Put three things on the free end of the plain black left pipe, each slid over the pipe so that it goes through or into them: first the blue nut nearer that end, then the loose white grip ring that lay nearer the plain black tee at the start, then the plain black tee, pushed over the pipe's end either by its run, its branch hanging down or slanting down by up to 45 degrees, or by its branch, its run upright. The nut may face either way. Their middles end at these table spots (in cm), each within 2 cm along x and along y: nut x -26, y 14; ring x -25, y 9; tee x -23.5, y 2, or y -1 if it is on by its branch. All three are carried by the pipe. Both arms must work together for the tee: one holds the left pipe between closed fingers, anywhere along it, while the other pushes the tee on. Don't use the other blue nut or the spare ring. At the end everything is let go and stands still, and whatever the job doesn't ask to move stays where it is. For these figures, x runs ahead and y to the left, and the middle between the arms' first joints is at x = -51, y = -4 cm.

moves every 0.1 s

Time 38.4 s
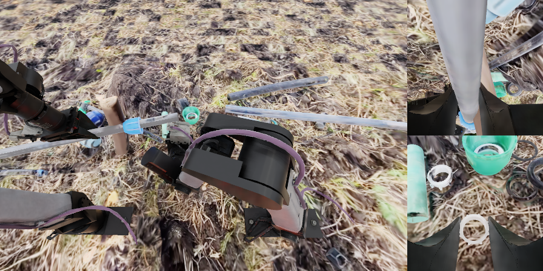C561 R479639327505529596600505493033 L414614316520598503485500599023

R502508497497498498500 L501501497
R501507497498498499500 L501501497
R501507496498498499500 L501501497
R501507496497498498500 L501501497
R501508497497498498500 L501501497
R500507497498498499500 L501501497
R500507497498498499500 L501501497
R501507497497498498500 L501501497
R502507497497498498500 L501501497
R500507497498498499500 L501501497
R500496487498499502500 L501501497
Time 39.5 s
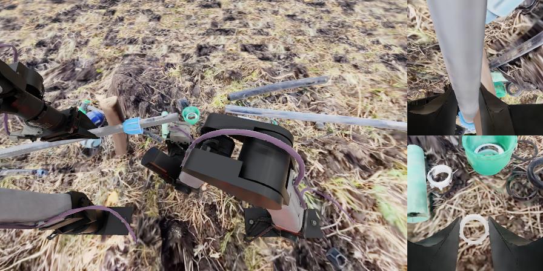C561 R479639327505529596600505493033 L414614316520598503485500599023

R500486477498499505500 L501501497
R501473474498502515500 L501501497
R498460475501504526500 L501501497
R496453485503507536500 L501501497
R496448495505510542500 L501501497
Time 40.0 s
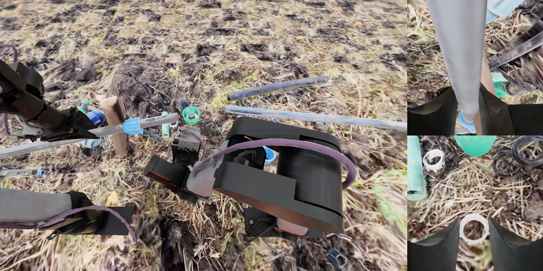C561 R483635317501538593598519492033 L414614316520598503485500599023

R497444502507512545500 L501501497
R500445504506513545500 L501501497
R502446506506513544500 L501501497
R502445507506513545500 L501501497
R504445508505514544500 L501501497
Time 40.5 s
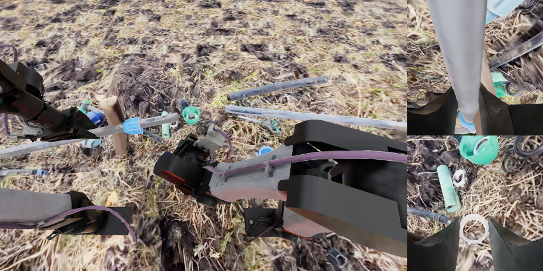C561 R484624315492537593576562481033 L414614316520598503485500599023

R506445508504514544500 L501501497
R507444508504513544500 L501501497
R509445508504513543500 L501501497
R508447511503513542500 L501501497
R507449514503513541500 L501501497
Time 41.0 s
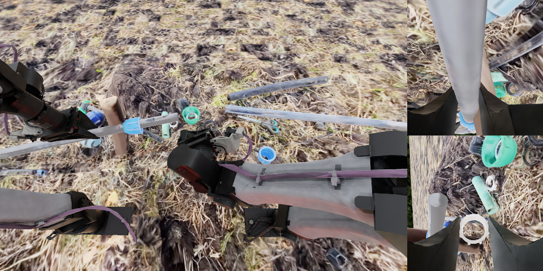C561 R486611316487535593536589472033 L414614316520598503485500599023

R505459518504510530500 L501501497
R502467519504508520500 L501501497
R502474514505506512500 L501501497
R502476510505505508500 L501501497
R502477508505505506500 L501501497
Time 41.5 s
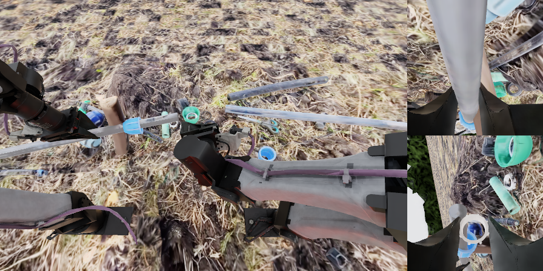C561 R486608320484533593518593469033 L414614316520598503485500599023

R503478508505505505500 L501501497
R503478507506505504500 L501501497
R503477507506505504500 L501501497
R503478507506505504500 L501501497
R503480506505505503500 L501501497
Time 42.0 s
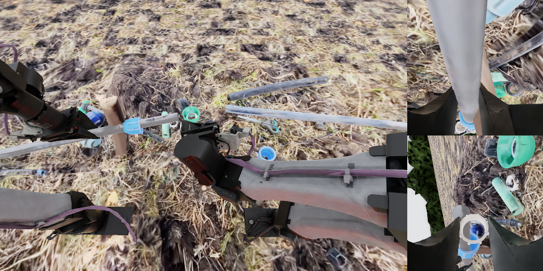C561 R486606321485532594516594471033 L414614316520598503485500599023

R502482505504504503500 L501501497
R501488504503502502500 L501501497
R501495501 L501501497
L501501497
L501501497
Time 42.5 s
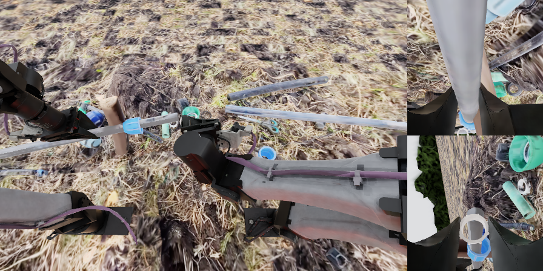C561 R487602322487528595513596473033 L414614316520598503485500599023

L501501497
L501501497
R498503506500501500500 L501501497
R497506511500502500500 L501501497
R496508514 L501501497
R497511509498501497500 L501501497
R495511507498501497500 L501501497
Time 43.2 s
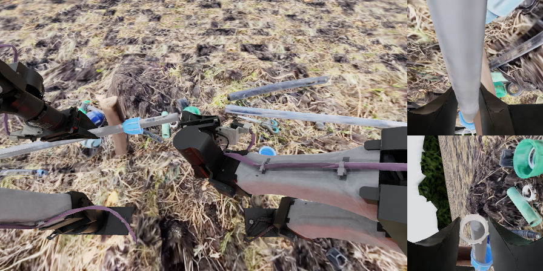C561 R486602326490527596511596474033 L414614316520598503485500599023

R493510506 L501501497
R494512507 L501501497
R495511507499501499500 L501501497
R492509504 L501501497
R490509502 L501501497
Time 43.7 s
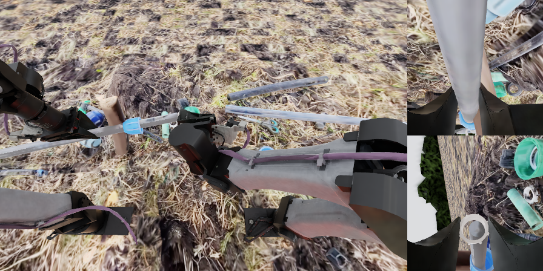C561 R485603328491527596511596474033 L414614316520598503485500599023

R493508501 L501501497
R496507501 L501501497
R498508500 L501501497
R498507500 L501501497
R498508500 L501501497
R498508500 L501501497
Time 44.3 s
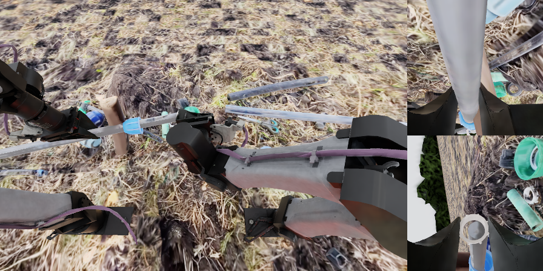C561 R484604329492527596512596474033 L414614316520598503485500599023

R498506500 L501501497
R499502500 L501501497
R499500500 L501501497
L501501497
L501501497
